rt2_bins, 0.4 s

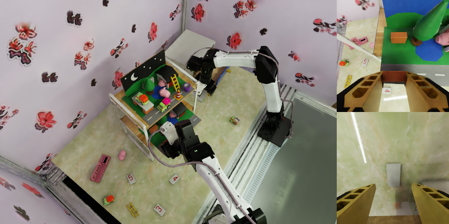R 392 -242 65, 0 0 -100, 100 1 0, 69. L 331 169 195, 65 -6 -75, -15 -99 -6, 38. Camera 119 448 1024, 31 -42 -86, -81 -59 0

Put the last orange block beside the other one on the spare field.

0 128 128 128 128 128 128 63 127 127 127 128 128 127 180
